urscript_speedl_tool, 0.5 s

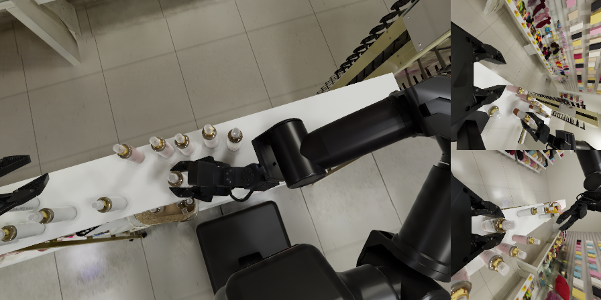R -131 674 45, -80 60 3, 4 0 100, 41. L -441 590 65, 51 61 60, 76 0 -65, 60. Camera 794, 0 98 18, 100 0 0

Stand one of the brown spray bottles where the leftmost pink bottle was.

speedl(in_tool([0.107, -0.047, 0.156, -0.09, 0.00, 0.05]), a=5) # right
rq_move(255) # right
speedl(in_tool([0.000, 0.000, 0.000, 0.00, 0.00, 0.00]), a=5) # left
rq_move(103) # left
